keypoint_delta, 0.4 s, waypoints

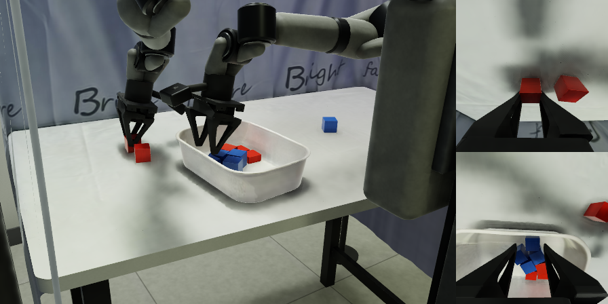R -39 321 800, -18 97 -15, -61 1 79, 48. L -214 363 934, -22 97 -10, 41 0 -91, 29. Camera 390, 0 39 92, 100 0 0

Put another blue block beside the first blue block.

R497524502503500496497500503 L500500500508500483492500518
